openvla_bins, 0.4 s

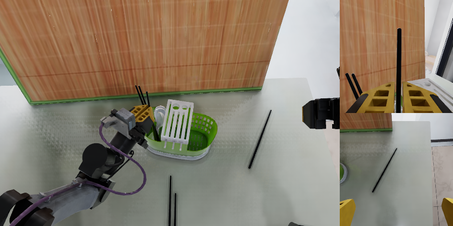R 369 -3 593, 0 -5 100, 100 -4 0, 93. L -61 -9 693, 56 -80 20, 80 46 -38, 4. Camera 849, -1 -44 -90

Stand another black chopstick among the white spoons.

128 128 128 128 128 128 255 128 128 129 127 128 128 0
